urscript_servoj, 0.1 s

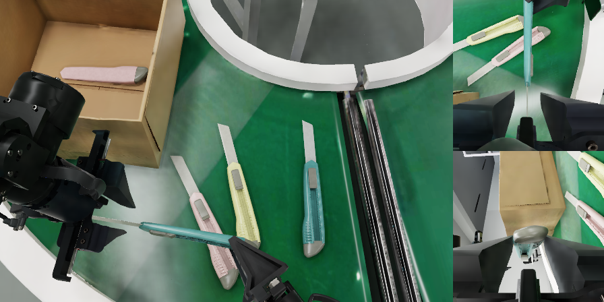R joints 28 112 25 83 -16 -89, 360 -16 114, 72 69 -7, -9 -1 -100, 36. L joints -9 113 104 -79 21 -98, 369 131 164, 0 -35 -94, -100 3 -1, 29. Camera 266 -15 698, 37 5 -93, 13 -99 0
servoj([0.4925, 1.9524, 0.4410, 1.4507, -0.2824, -1.5557]) # right
rq_move(147) # right
servoj([-0.1532, 1.9637, 1.8227, -1.3810, 0.3666, -1.7022]) # left
rq_move(166) # left

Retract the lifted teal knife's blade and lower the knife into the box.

servoj([0.4924, 1.9530, 0.4407, 1.4517, -0.2830, -1.5506]) # right
rq_move(190) # right
servoj([-0.1641, 1.9711, 1.8000, -1.3510, 0.3601, -1.7235]) # left
rq_move(165) # left
